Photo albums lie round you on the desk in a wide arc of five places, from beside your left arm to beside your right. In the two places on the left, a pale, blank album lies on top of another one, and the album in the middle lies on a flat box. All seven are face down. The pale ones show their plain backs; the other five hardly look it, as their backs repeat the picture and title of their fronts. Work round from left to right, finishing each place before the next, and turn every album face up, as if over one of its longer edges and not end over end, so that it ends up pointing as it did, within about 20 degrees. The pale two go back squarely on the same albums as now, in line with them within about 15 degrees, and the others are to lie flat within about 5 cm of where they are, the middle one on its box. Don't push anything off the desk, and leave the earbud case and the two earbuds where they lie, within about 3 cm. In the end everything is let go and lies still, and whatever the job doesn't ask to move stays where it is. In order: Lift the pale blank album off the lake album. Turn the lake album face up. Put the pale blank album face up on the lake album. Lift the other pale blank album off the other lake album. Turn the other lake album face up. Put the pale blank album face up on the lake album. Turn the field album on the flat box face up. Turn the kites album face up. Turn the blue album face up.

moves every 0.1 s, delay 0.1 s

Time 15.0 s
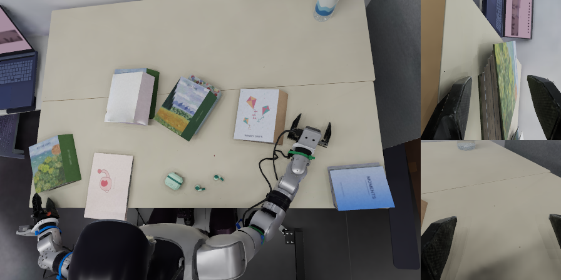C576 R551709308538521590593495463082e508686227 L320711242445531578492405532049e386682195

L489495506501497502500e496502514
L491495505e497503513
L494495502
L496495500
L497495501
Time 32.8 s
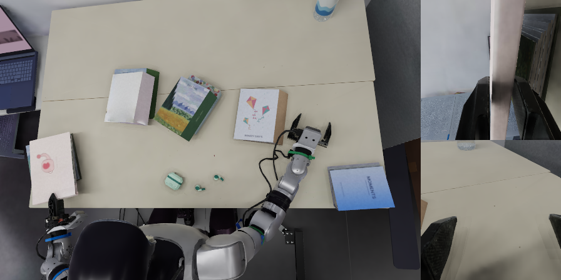C576 R551709308538521590593495463082e508686227 L341701246473505596495600493016e386674184

L485503505500497501490
L489505504500498501490
L491507505
L494509504
L494508504498500501490
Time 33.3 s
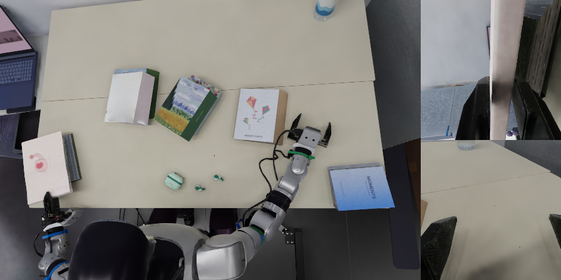C576 R551709308538521590593495463082e508686227 L335702247468504595495600493016e383675188

L495508504
L495507504
L497505504
L499504503499500501530
L500502504499500501530
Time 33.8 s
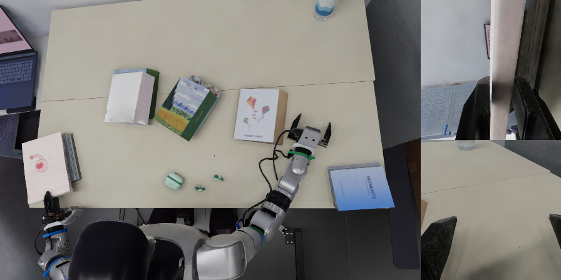C576 R551709308538521590593495463082e508686227 L333705247467505594495600493018e381675192

L500501505499501501525
L499501504499501501506
L499501503
L501503502
L501502501
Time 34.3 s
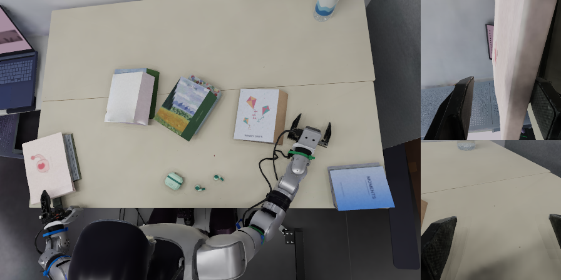C576 R551709308538521590593495463082e508686227 L333705248467504594494600493045e380675193

L501502501
hold
hold
hold
hold
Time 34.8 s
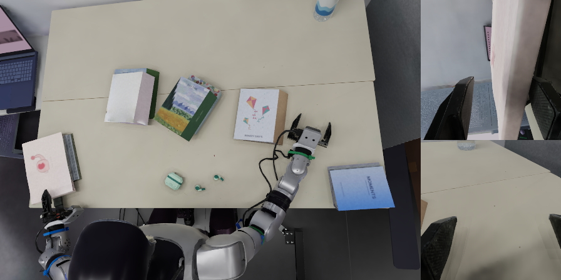C576 R551709308538521590593495463082e508686227 L333706248468506595494599492045e381675192

L504500486
L509501472
L508501476
L518496489500503498511
L529493497499506496511
L539489503499508494506
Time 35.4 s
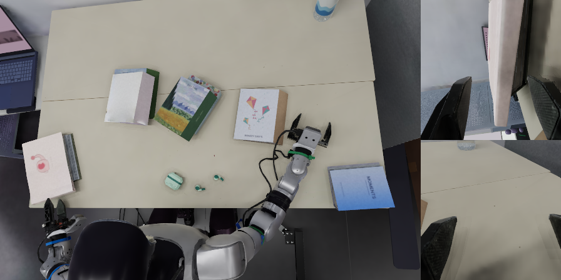C576 R551709308538521590593495463082e508686227 L338707241470508595495599490052e384674187

L539485512500509494500
L536484514501508494500
L535486517500508494500
L535488519499509494500
L531489518499508494500
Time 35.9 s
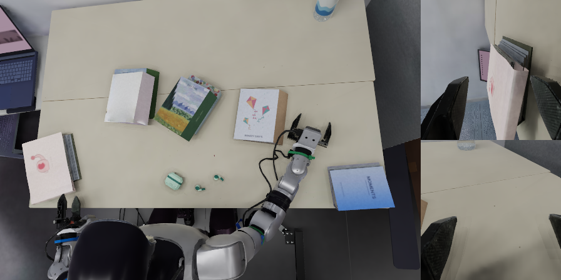C576 R551709308538521590593495463082e508686227 L354703246483513598502599487055e391673178

L530493521500507495500
L529495525500506496500
L527496526500505497500
L526497529500505498500
L525498532501505497500
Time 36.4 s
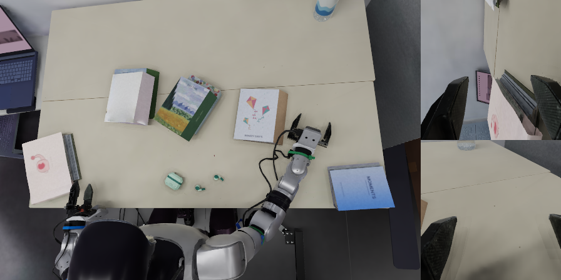C576 R551709308538521590593495463082e508686227 L367701256495515599505599485055e394675179

L524499532501506497500
L524500532500506497500
L524501533499506497500
L524500532500506497500
L524501532500506497500
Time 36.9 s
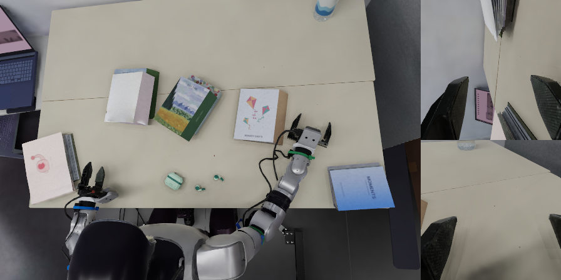C576 R551709308538521590593495463082e508686227 L376701271505515599506599484055e393681186

L525501533500506498500
L526502535499506498500
L518504523498504499500
L518505523498502498500
L519505526498501497500
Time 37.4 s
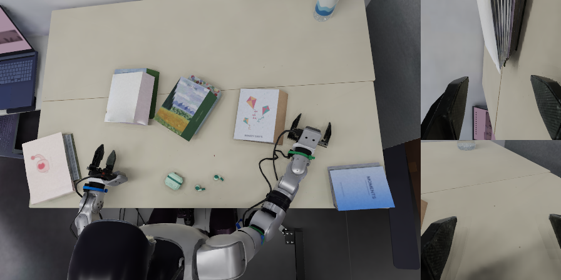C576 R551709308538521590593495463082e508686227 L385702285513516598508598483055e392686196

L521504530498500496500
L515504519498500497500
L512504515498499498500e503504512
L512503515498499498500e504504512
L513502517499499498500
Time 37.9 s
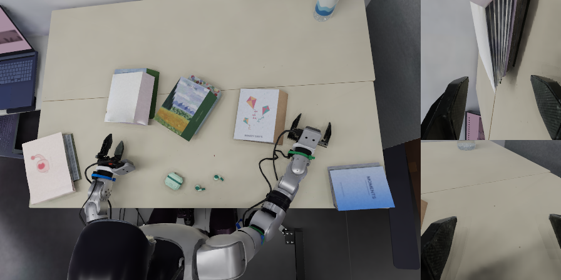C576 R551709308538521590593495463082e508686227 L390704294512519597511597479055e394689203

L512501515499499498500
L511501512499499498500
L510500511
L509499510500499498500
L510498510
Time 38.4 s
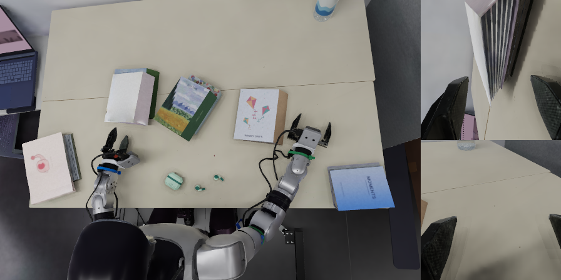C576 R551709308538521590593495463082e508686227 L392706299510522597514596477055e396691207

L511498510
L510497509501500499500
L508497506
L507496504
L507495504
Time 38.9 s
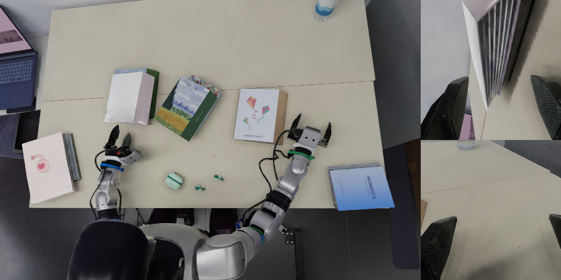C576 R551709308538521590593495463082e508686227 L393707301508523597516596476055e397692209

L507495504
L507494504
L506495503
L504496502
L502498501
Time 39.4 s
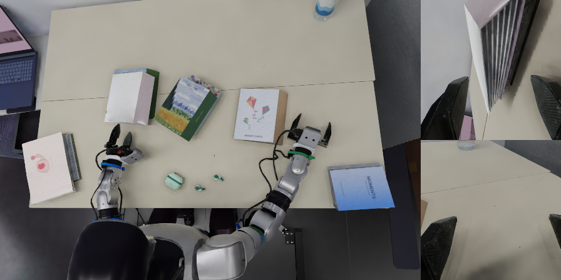C576 R551709308538521590593495463082e508686227 L395706302509522597516596477055e398692210

hold
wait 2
L502502510
L504505519
L503507522
L501508519
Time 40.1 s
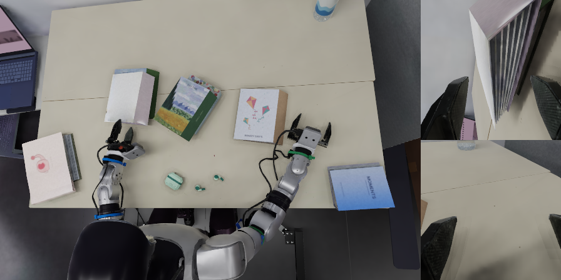C576 R551709308538521590593495463082e508686227 L396705306510520598516596479055e398692214

L501506518
L501504518
L499504511499500500460
L498504505499500500460
L498502501499500500460
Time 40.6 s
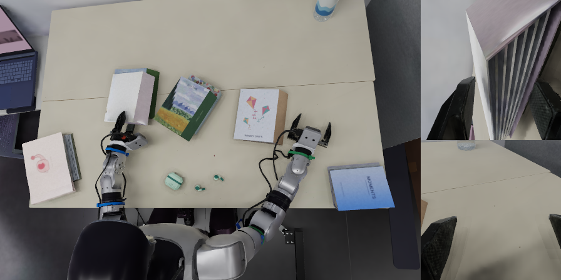C576 R551709308538521590593495463082e508686227 L397706313510521597516596478040e398691221

L499502500499500500463
L500502500499500500463
L500502500499500500463
L491479497507500500490
L483456494515500499490
L485459494514500498490
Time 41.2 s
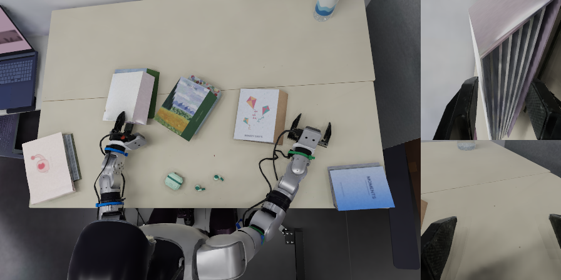C576 R551709308538521590593495463082e508686227 L396704313510518598515597481034e397691221

L492475497509500497468
L498486500506500498469
L499488501505500499469
L498489501505499499490
L498489501504499499490
